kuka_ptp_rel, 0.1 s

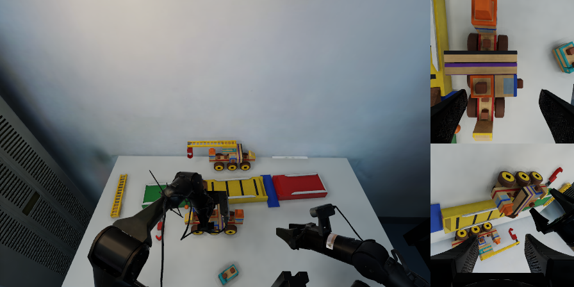R joints 36 40 -28 16 31 13, 165 -124 212, 53 60 -60, -40 80 45, 54. L joints -25 89 -62 -19 63 69, 242 110 129, -2 -27 -96, -100 -5 4, 89. Camera -112 80 872, 70 2 -72, 1 -100 -1

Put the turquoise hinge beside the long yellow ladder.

R: GRIP(53.5)
L: PTP_REL {A1 -0.74, A2 -1.31, A3 0.08, A4 0.30, A5 -0.05, A6 -1.40}
L: GRIP(61.6)
